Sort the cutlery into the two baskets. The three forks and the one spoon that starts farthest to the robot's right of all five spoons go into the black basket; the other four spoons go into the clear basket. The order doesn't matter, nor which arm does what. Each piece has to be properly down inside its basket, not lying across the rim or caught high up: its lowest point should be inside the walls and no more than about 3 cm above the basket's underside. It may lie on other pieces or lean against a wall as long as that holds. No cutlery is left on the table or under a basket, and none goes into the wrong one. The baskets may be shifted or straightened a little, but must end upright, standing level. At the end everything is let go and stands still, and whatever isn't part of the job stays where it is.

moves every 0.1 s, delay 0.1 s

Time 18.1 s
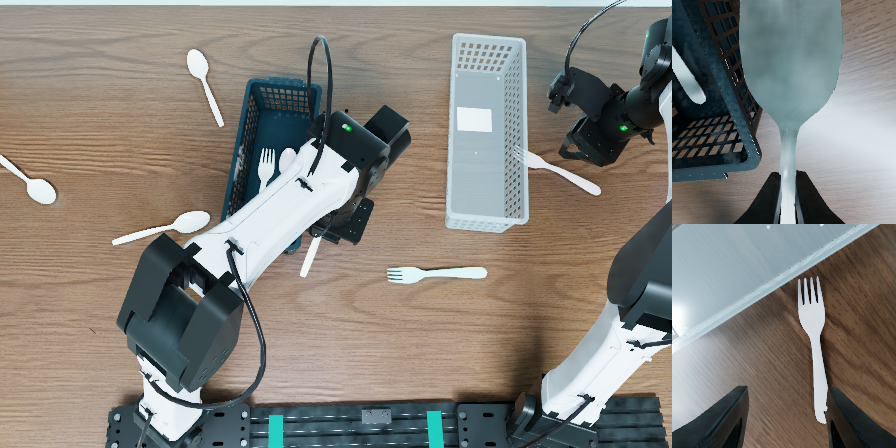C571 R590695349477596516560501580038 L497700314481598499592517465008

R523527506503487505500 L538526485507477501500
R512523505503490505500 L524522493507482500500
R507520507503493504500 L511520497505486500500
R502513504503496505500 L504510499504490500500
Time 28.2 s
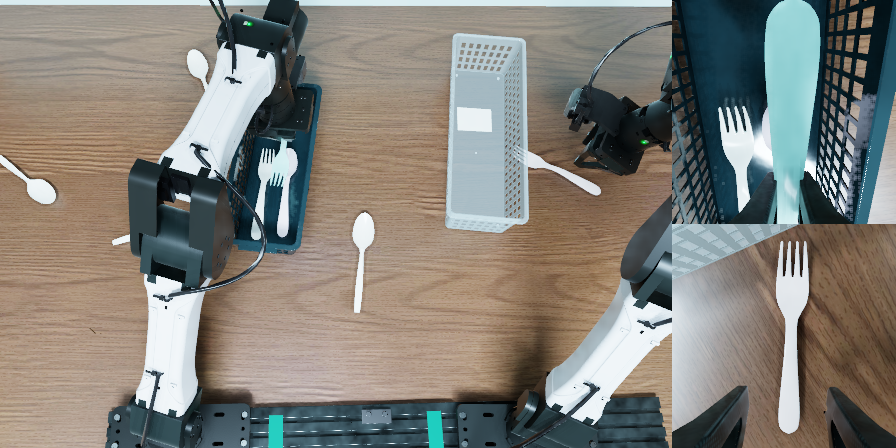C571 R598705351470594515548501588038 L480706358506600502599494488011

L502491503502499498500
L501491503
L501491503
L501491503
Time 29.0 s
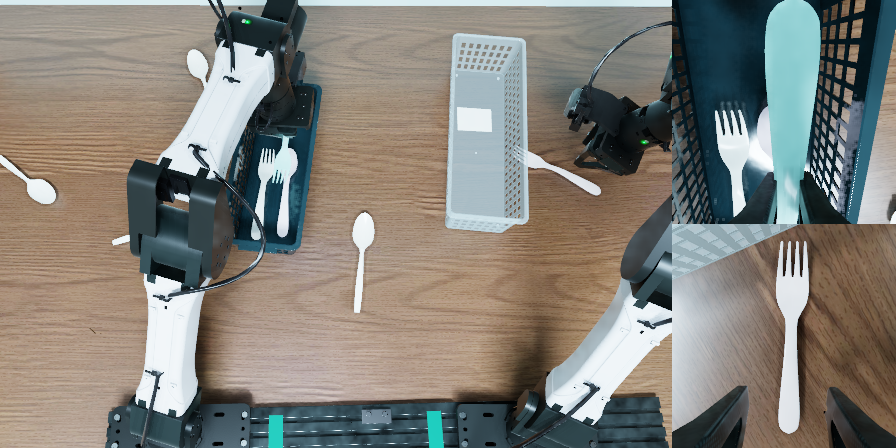C571 R598705351470594515548501588038 L481705359508600503599492489011

L500496500
L500496500
L500496499
L500497499
L500497499
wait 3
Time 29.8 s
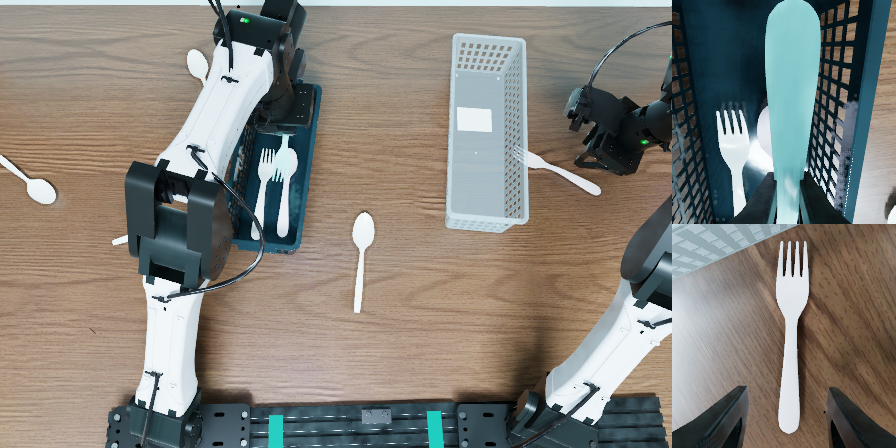C571 R598705351470594515548501588038 L481703360509600504599492489011

hold
R501520500 L499513499498500501500
R501540499500499499500 L498524499497500501500
R498551497 L497544498494500502500
R496552496 L496561496491500503500
R495539498 L495563495491500503500
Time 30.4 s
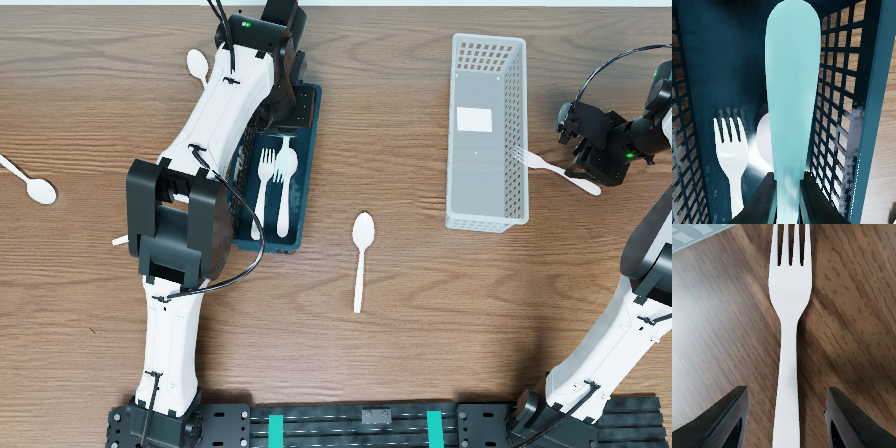C571 R598718351470594516548500588038 L481706360509599505599492489011

R495528500 L495565493490500503500
R496513501 L495552491491500503500
R497507501 L495538492493500502500
R496507499 L496519493494500502514
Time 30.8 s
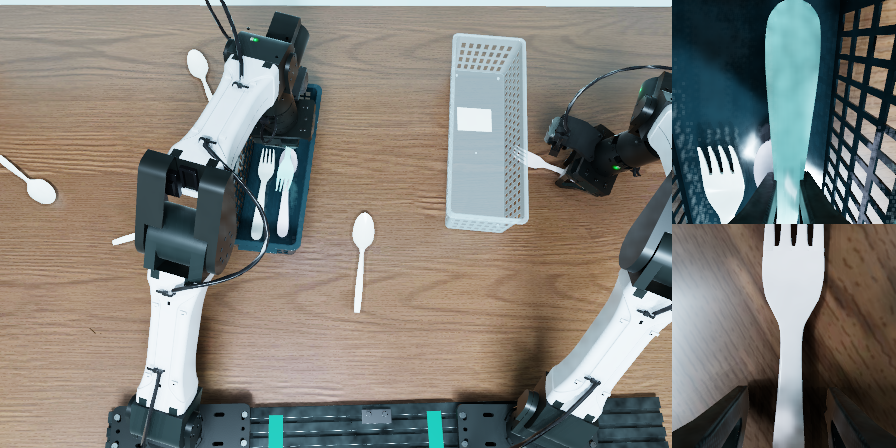C571 R598726351470594515548501588038 L481716360508600502599492489011

R496507499 L496505494495500502513
R496506499 L496489496497500501507
R497507499 L498475501
R497507498499499500468 L492465502502498500500
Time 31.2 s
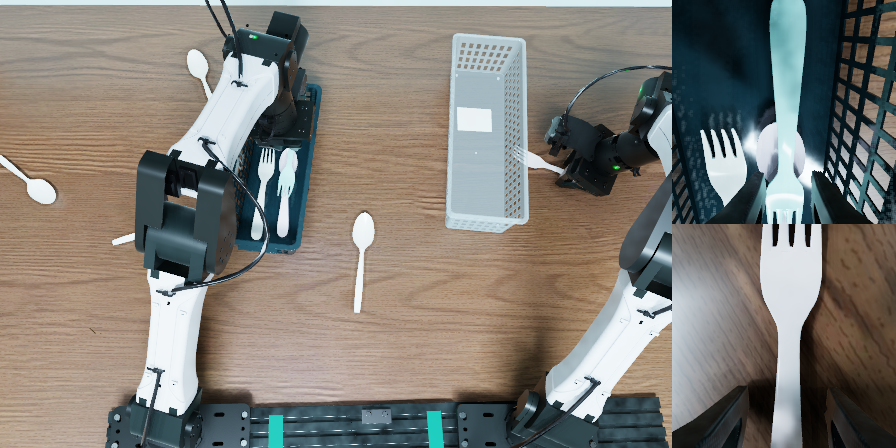C571 R598726351470594516548500588038 L480714358507600499599493490024

R497506498499499500468 L487458504504496500500
R501489499498499500487 L472459502504492502500
R505474501 L461460503505490503500
R512446505 L450468502504488504500
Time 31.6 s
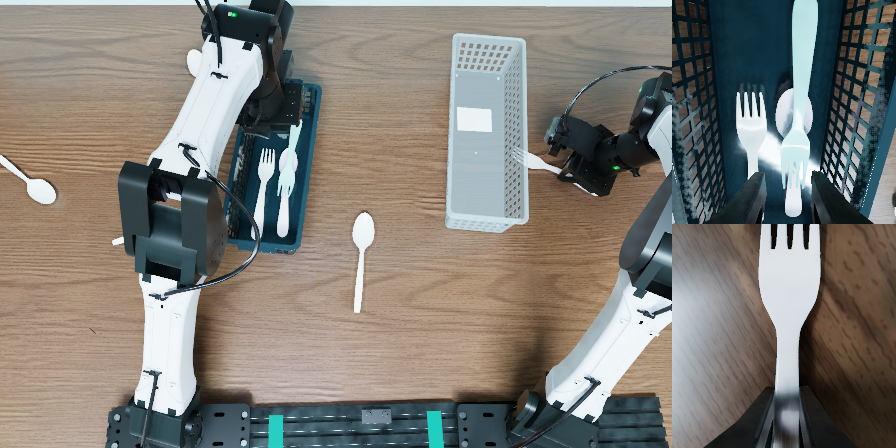C571 R597725350469594513548503588012 L475701358507600501600493494024

R520422515505499497500 L444475501503487505500
R521413516508500496490 L441483499501486505500
R520414514509500496490 L441488498500486506500
R488432508508504497490 L440492497500485506500
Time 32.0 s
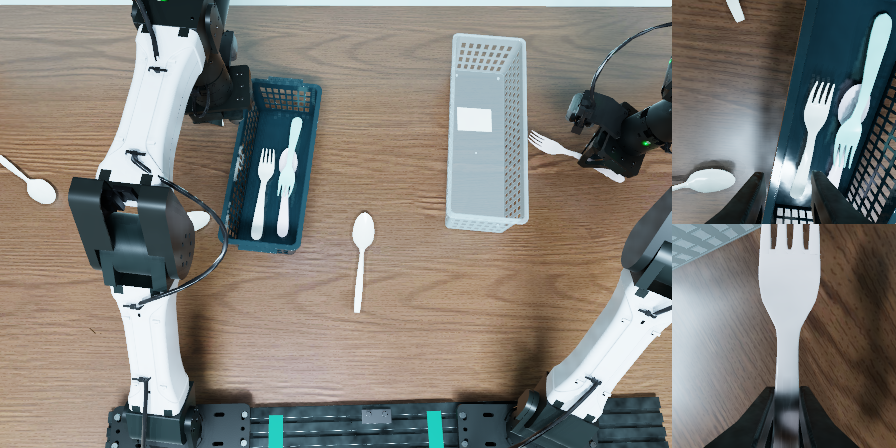C571 R600706350468594509548509587012 L457691358505600504599495509024

R460448507507507497490 L440494497501484506500
R432461498503513499490 L439495496502484506500
R416461497502517500490 L439498493501483506500
R414464494501523501490 L439504493501483506516
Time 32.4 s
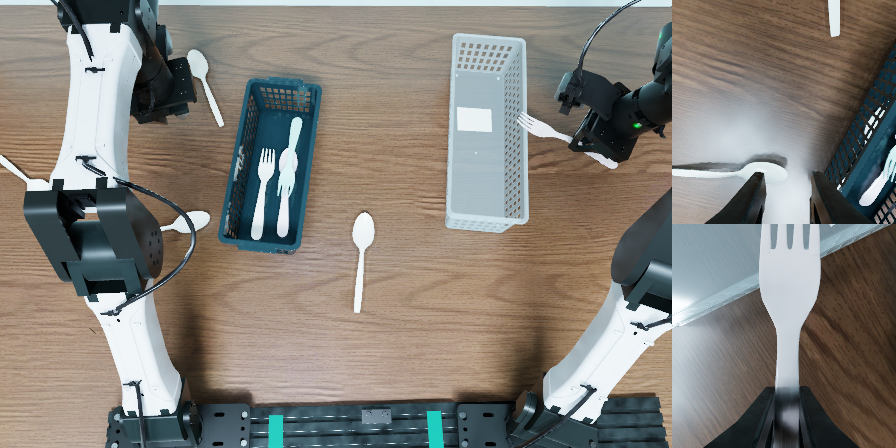C571 R587695350470595512553506585012 L437687357500600507596498526024

R418468492501527501490 L439507495501483506516
R419474491499531502490 L439510494501483505508
R420477491498533503490 L439510494502483505500
R421479491499535504490 L440512493502483504500
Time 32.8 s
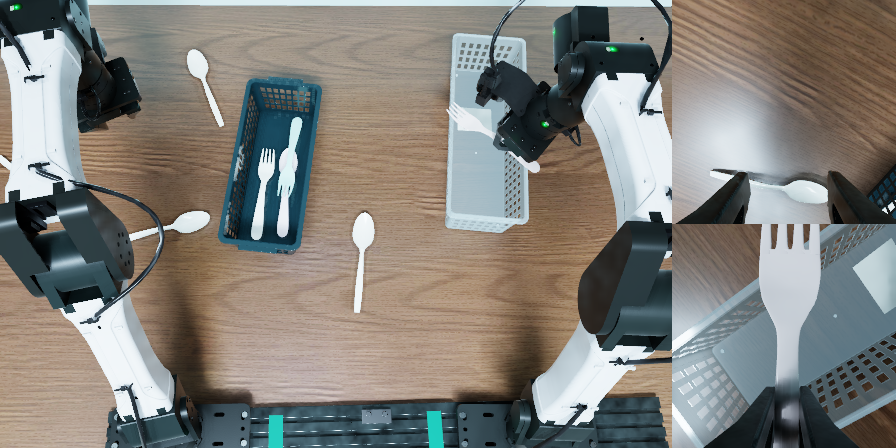C571 R557691349473595516568507573012 L417687356495599510590500544039

R422480491499536504490 L441512493502483504500
R422480491500536504490 L441515493502483504500
R423481493501537505490 L441519494501484504500
R423483496501536506490 L441525493500485503500
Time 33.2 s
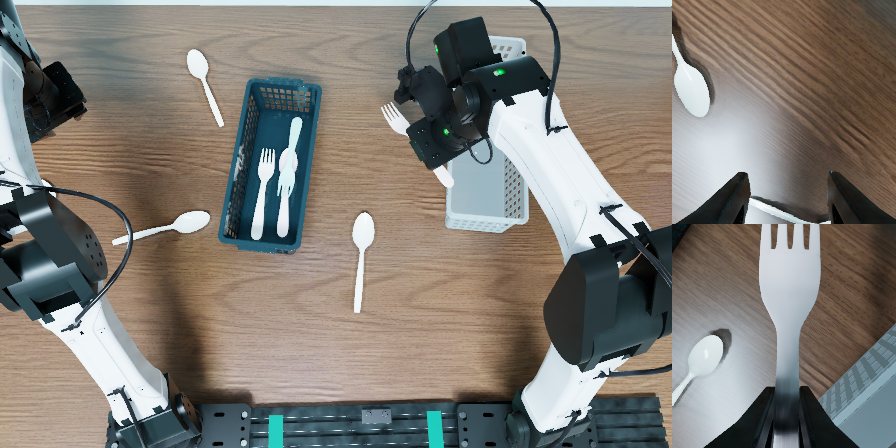C571 R528691345477595519585510552012 L397687354489598516580499560039

R423486500502536506490 L441531495500485502500
R421491504502535506490 L443539497499487501500
R420493504503534506490 L445544498498488500500
R422496503503531507490 L452546499498490499500
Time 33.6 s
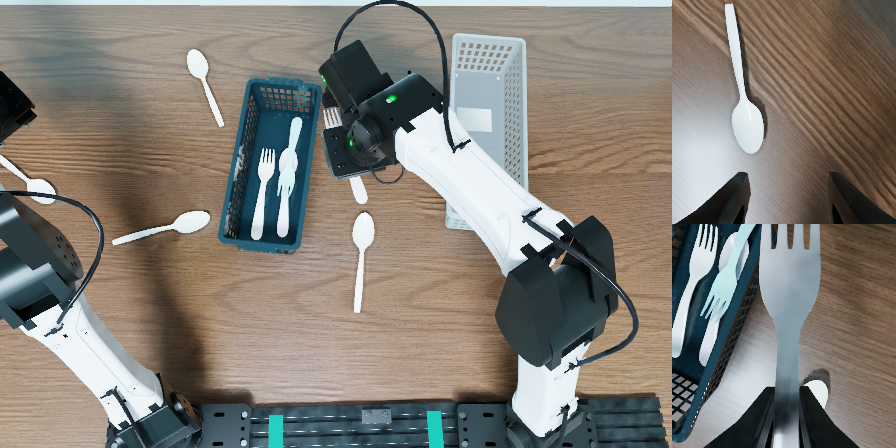C571 R500692342480595523596514526012 L378690352483597519569497572039

R425499502504529507490 L458546500498491499500
R438504502504524506490 L469545501498493499500
R450508503504520505490 L477545502498495499500
R469507505504515504490 L487542501498497498500
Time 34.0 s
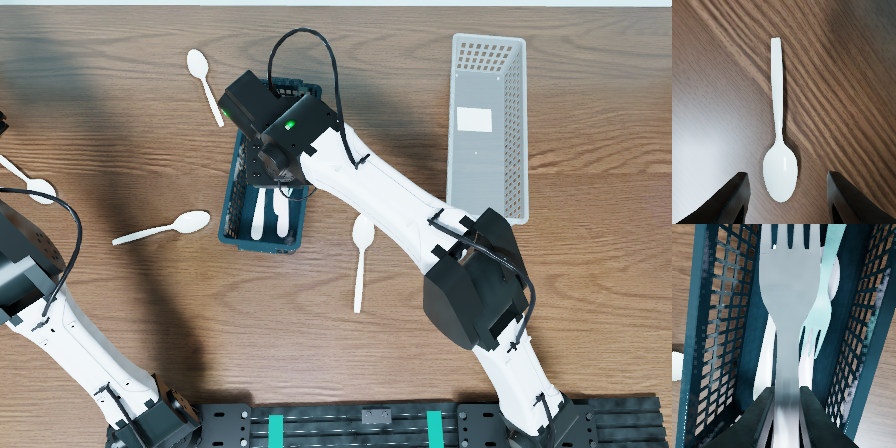C571 R476699340482595527598517504012 L365697352480596520563496578039

R482504507504512503490 L494544498496497497500
R490493508505508504490 L499542496494498496500
R491485508506505504490 L500537496494498496500
R492481506506503504490 L500534497495499496500
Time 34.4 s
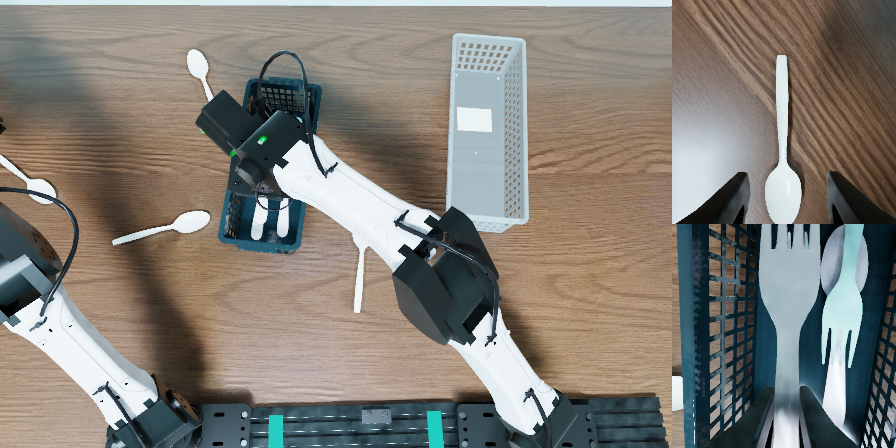C571 R471706340485595527598517494012 L362699352479595522561495579039

R493482505505501503490 L500534497495499496500
R494482504505501502490 L500534496494499496500
R494482504505500502490 L500534496494499496500
R494482504505500502490 L500530496495499497500
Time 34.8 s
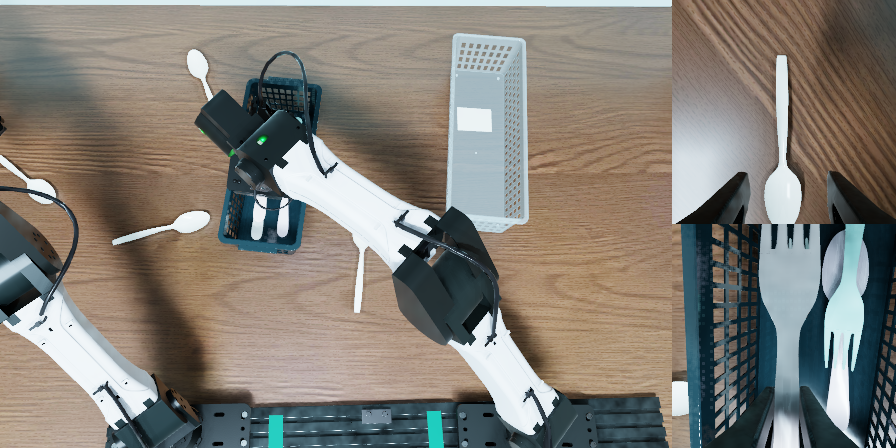C571 R471706341485595529598518492012 L362700353479595522561495579039

R496485503503500502490 L500519497497499498500
R498489502 L500506499
R500492501
R501495500 L499498501
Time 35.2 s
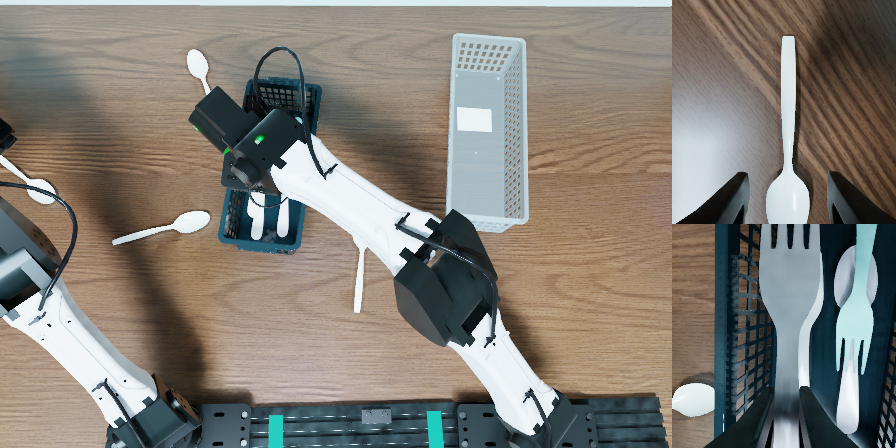C571 R469703342484593532598520493012 L362709351482597517560497580039

R501496500 L499498501
R500495500 L499498501
R500495500 L499498501
R500496500 L499498501
R500496500 L499498501
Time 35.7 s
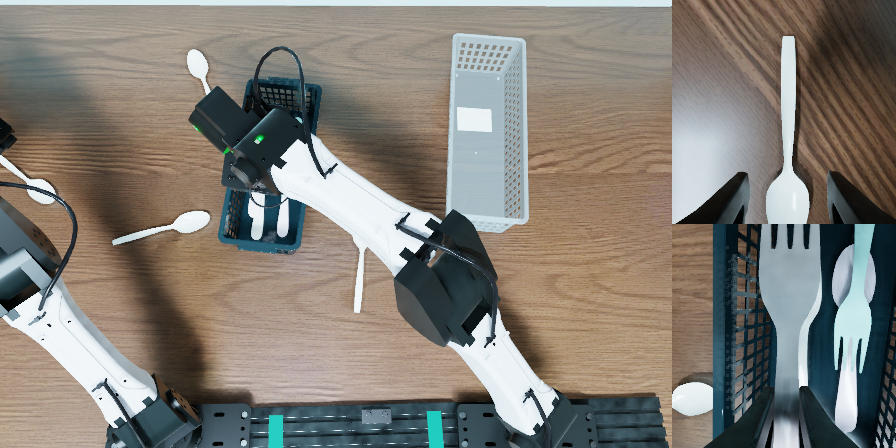C571 R469703342484593532598519493012 L362709351482597517560497580039

R500496500 L499498501
R500496500 L499498501
R500496500 L499498501
R500497500 L499498501
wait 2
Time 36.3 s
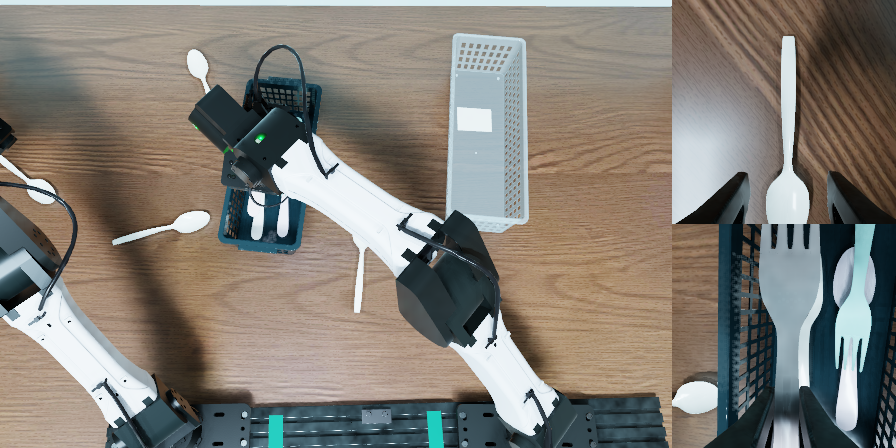C571 R469702342483593533598520493012 L362709351482597517560497580039

hold
hold
hold
hold
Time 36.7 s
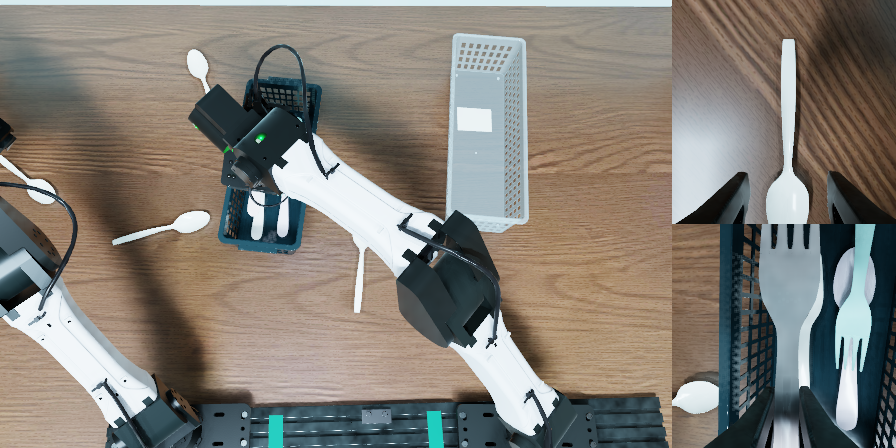C571 R469701342483593533598520493012 L362708352482597518560497580039

hold
R499513500498500498490
R498525500497501497490
R497544501495501494490
R497565500492501491490
R499571499492501491490
R502566496494500493490
R501543497496500496490
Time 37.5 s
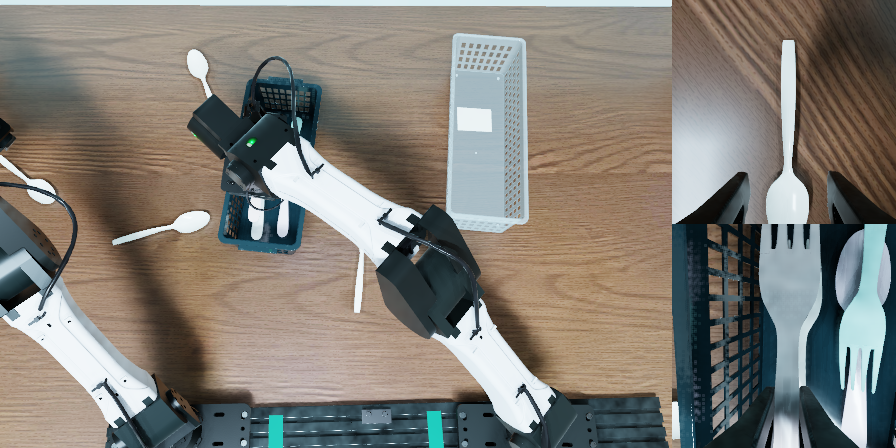C571 R468713343487595529598516491012 L362708352482597518560497580039

R504532494496500495490
R505509494498500497514
R505489494499500499512
R504462494504499504508
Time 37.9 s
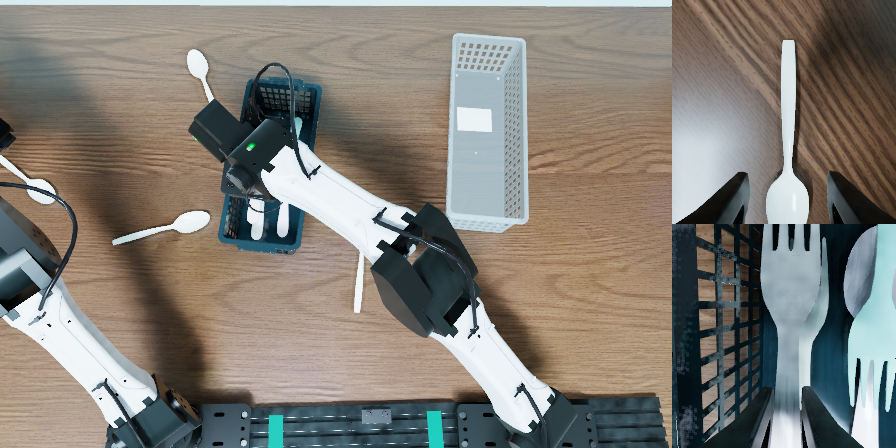C571 R468715343487595529598516491018 L362708352482597518560497580039

R501435497510499510500
R499416499512498513500
R499415499512498511500
R512447491505498504500
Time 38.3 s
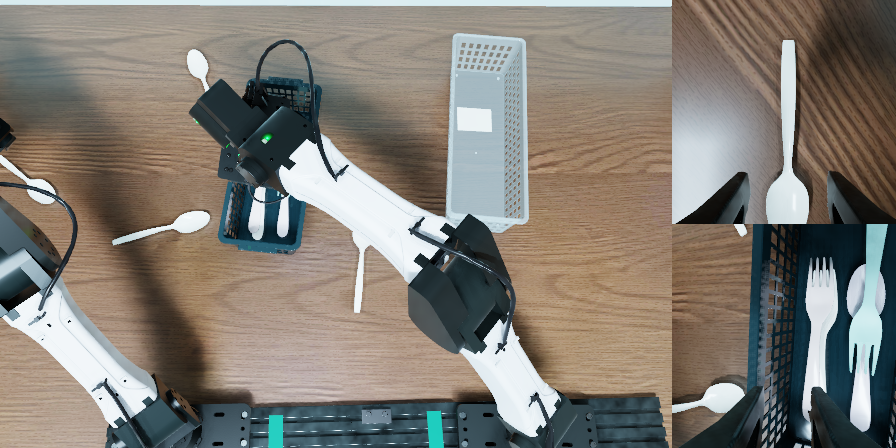C571 R468692343476589539596529493023 L362708352482597518560497580039

R521473486500498499500
R541505476489498490515
R556530467481498483515
R562546466476498481508
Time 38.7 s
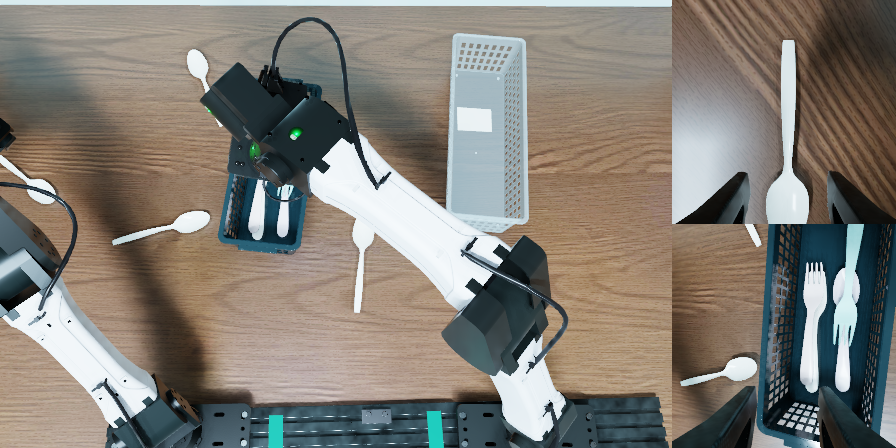C571 R476679336477590537596527494034 L362708352482597518560497580039

R563552467474498482500
R559552467477497486500
R556549466479497490500
R546542470484497494500
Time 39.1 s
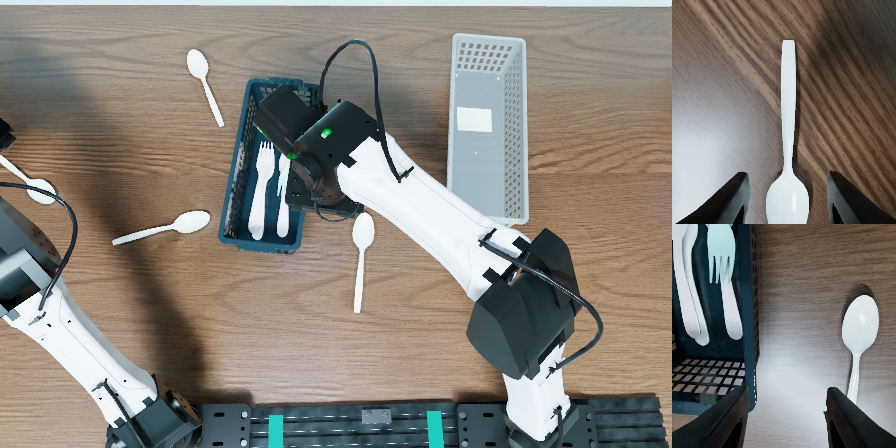C571 R498694325496599513599505489038 L362708352482597518560497580039

R537537476489497497500
R525530482492497498500
R518526485493497498500
R510518491495498499500
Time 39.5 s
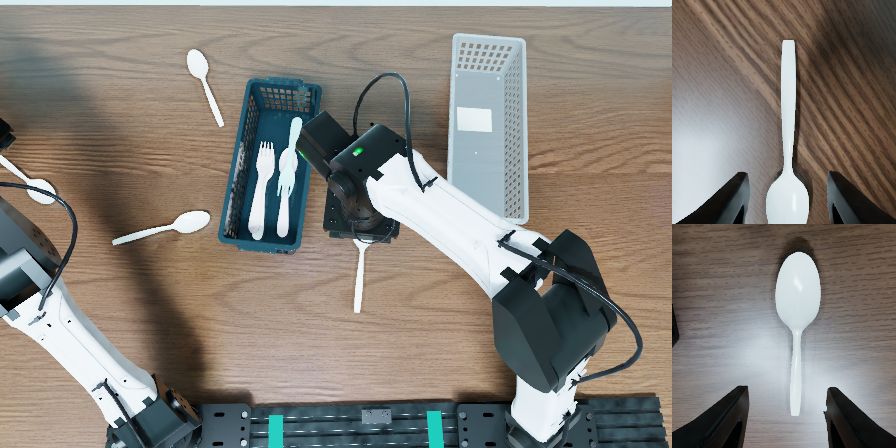C571 R509704318501600503599499489038 L362708352482597518560497580039

R507513494496498499500
R504508496497499500500
R504508497
R504508497
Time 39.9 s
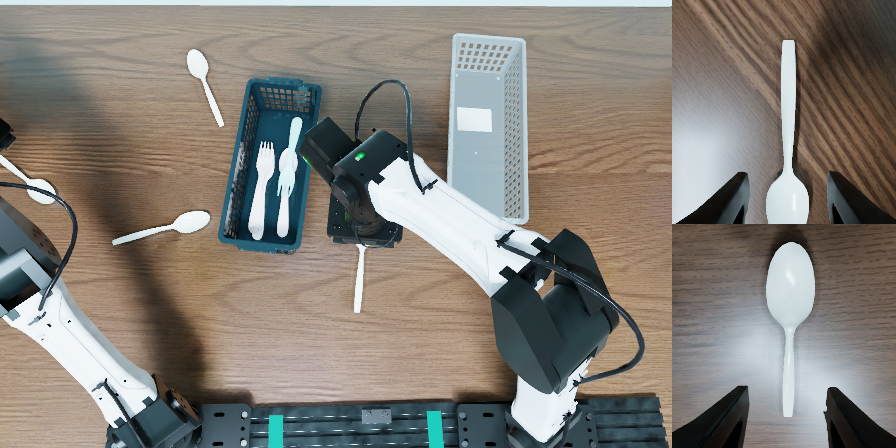C571 R510706317501600502600499491038 L362708352482597518560497580039

R505509496497499500500
R504507497
R502505498
R500503499
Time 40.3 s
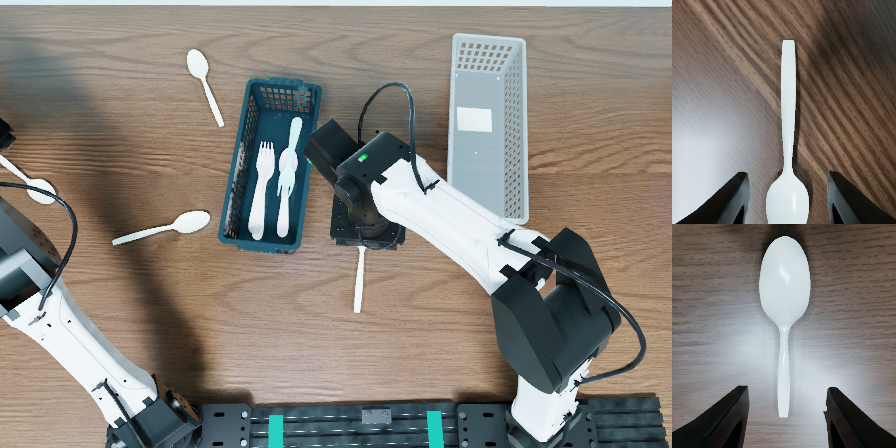C571 R511707316501600500600499491038 L362708352482597518560497580039

R500502499
R501502500
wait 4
R499515491 L501515499497500498500
R499529482 L502530499495500496500
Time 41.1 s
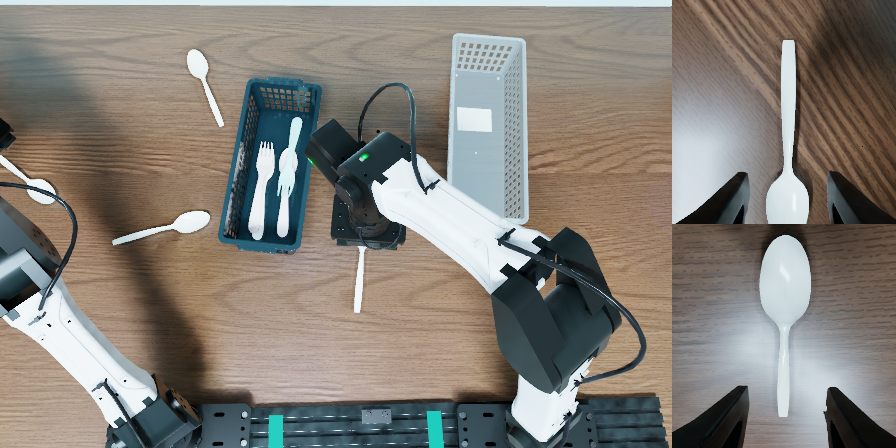C571 R511708316500600500600500491038 L362708352482597518560497580039

R500539477498500498500 L503545499493500494500
R498539479 L503552498491500494500
R496532487 L502542499494500496500
R499529490 L501530500497500498500
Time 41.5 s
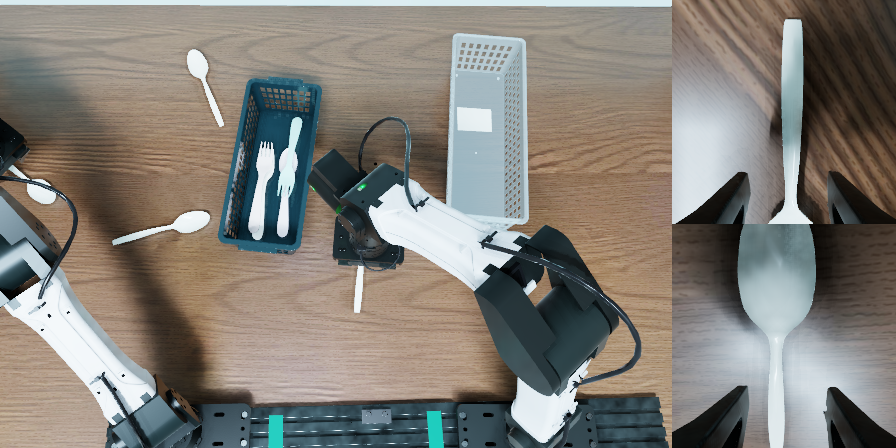C571 R511720312500600500600500492038 L362722351487599510560500580039

R499524492498500497500 L501513501
R499520492498500497500 L501506500
R498514493 L503506498
R498509494 L503506498
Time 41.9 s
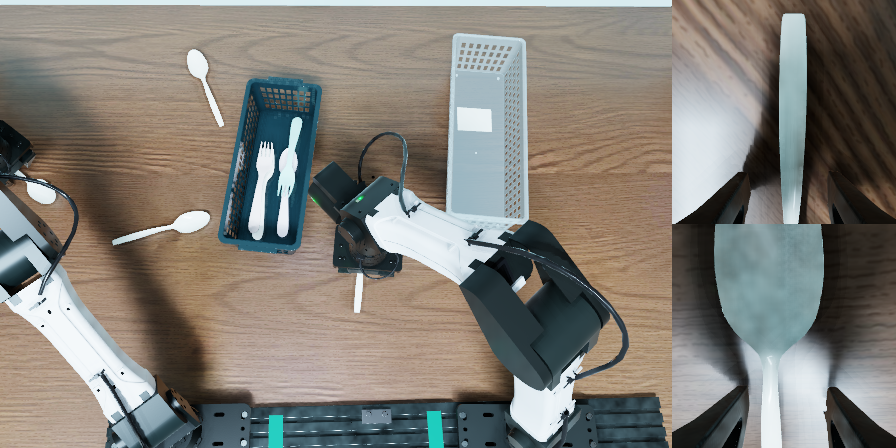C571 R511726311500600500600500492038 L362726352487599510560500580039

R498507494 L503506498
R498507495 L503506498
R498507495 L503506497499500499467
R498507495 L503506498499500499467
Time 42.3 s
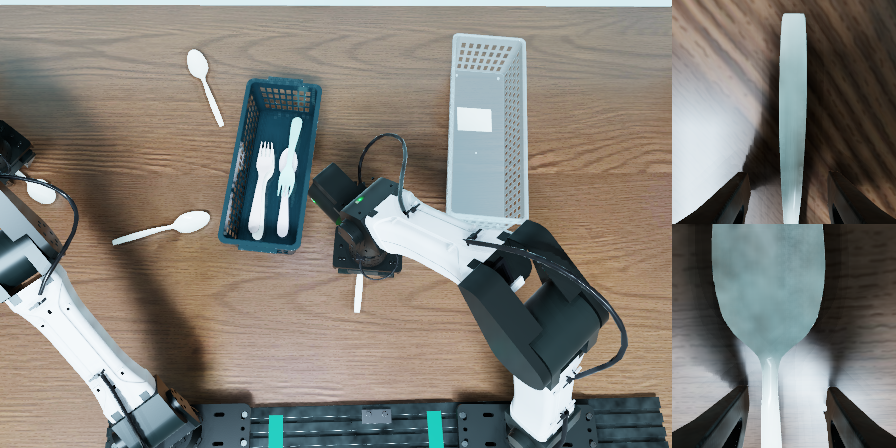C571 R511726311500600500600500492038 L361726352487599510560500580029

R498506496 L504506497499500498487
R498506496 L505506497
R498506496 L505506497
R499506496 L505505497
R498506496499500499467 L503491498499500499500
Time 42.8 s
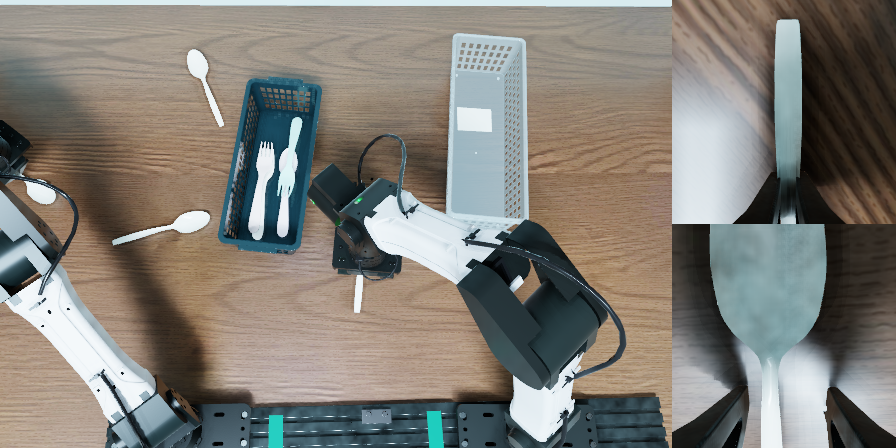C571 R511726311500600500600500491038 L361726352486598510560500580008

R498506496499500499467 L502477500500500500500
R500500497498500498488 L506458500502502501500
R498494499 L509440503505503503500
R500483503 L531430500506506503500
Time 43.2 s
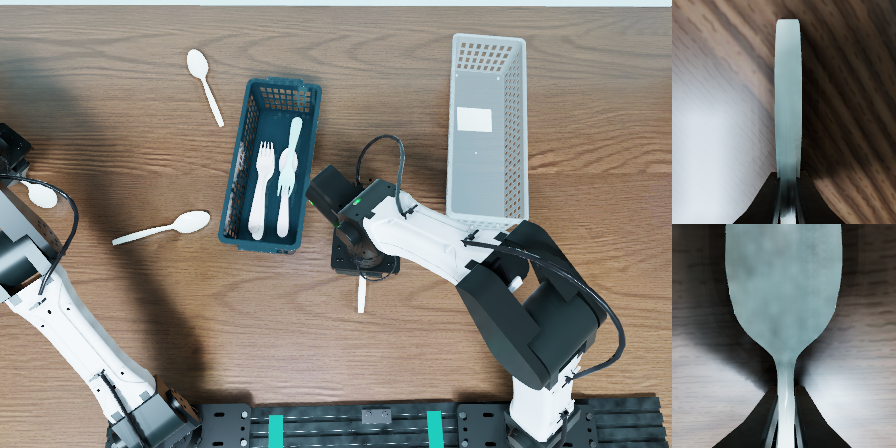C571 R511726310501600500600499492008 L363725349490599505560502580008

R501474508 L552420497507509504500
R507464521503500503500 L570424494507513504500
R514457530505500505500 L576436492506515503500
R522451539507500506500 L577451488505515502500
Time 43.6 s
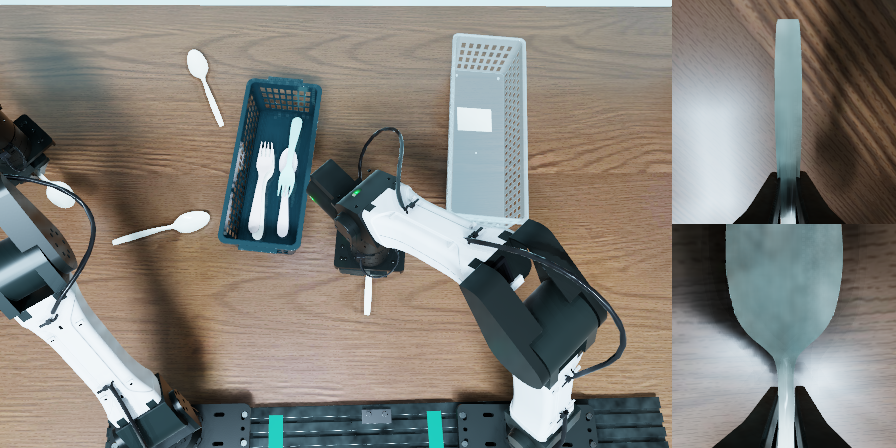C571 R514722310505600495599495491008 L382710345491599505568502573008

R524449543508499507500 L576461485505515501500
R525452543508498507500 L577465485506516501500
R528455542508497507500 L578465486507516501500
R529457541508497507500 L579467486508517501500
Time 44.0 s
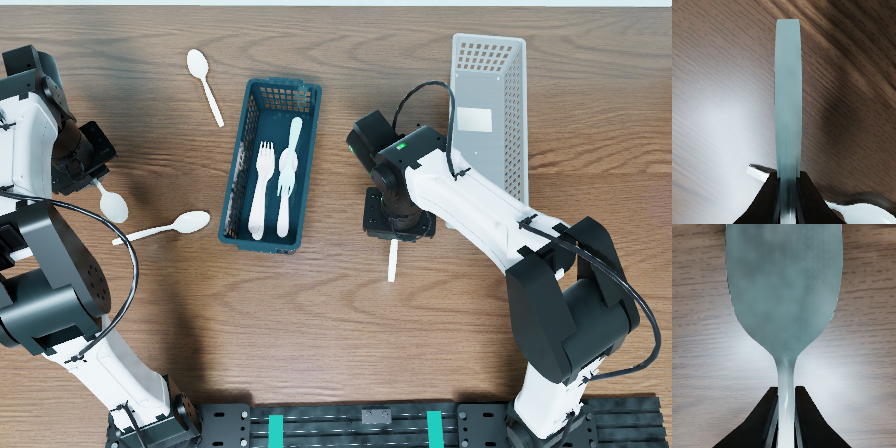C571 R524711321501600498599499488008 L410703338493600504581504558008

R530457541508496507500 L579470485508517500500
R531457541508496506500 L579474484507517499500
R532460542507496506500 L580477484507516499500
R533467542506496506500 L581481482507516498500
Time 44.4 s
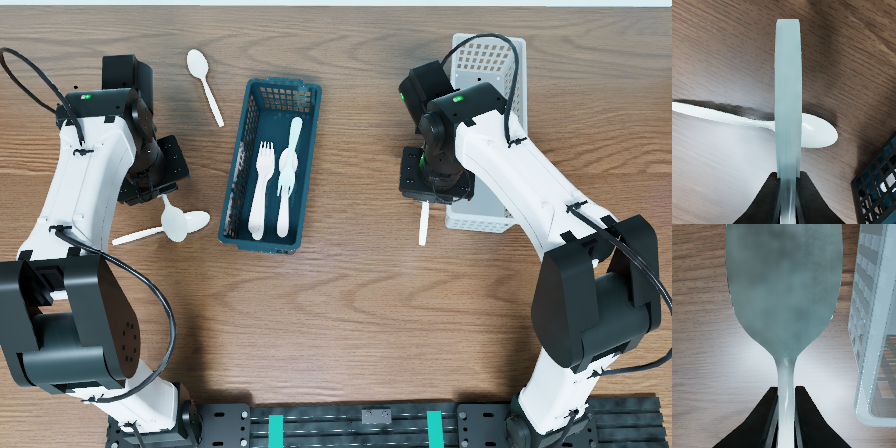C571 R535701333496600502599504487008 L438699332494600507593503537008

R534475541505496505500 L581483481506515498500
R534484538503496504500 L580486481506514498500
R533487537503496504500 L579488481506513497500
R528494533504496504500 L578493481506512497500
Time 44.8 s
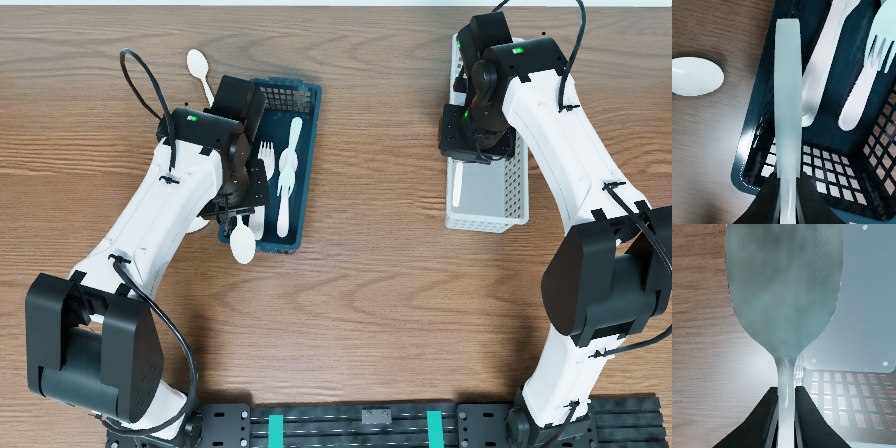C571 R547694346492600506599508487008 L467698324496600508599503515008

R525499529504496503500 L578496483507511497500
R518506521503497503500 L576505484506509498500
R513510516502497502500 L574514487505508499500
R507509512502498502500 L561519493505505498500
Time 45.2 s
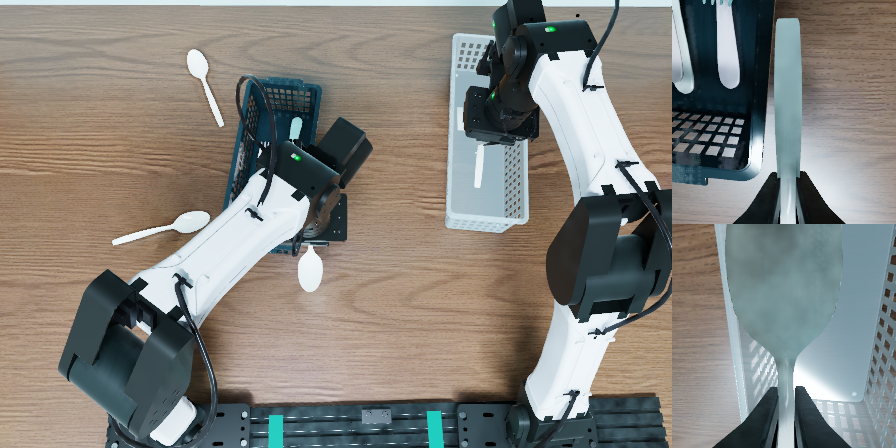C571 R555697353490599507599510488008 L494702316499599511600502497008

R504509508502498502500 L549521498505503498500
R503505505 L530517502505501498500
R503504501 L517515505504500498500
R504502500 L508505506504500498500
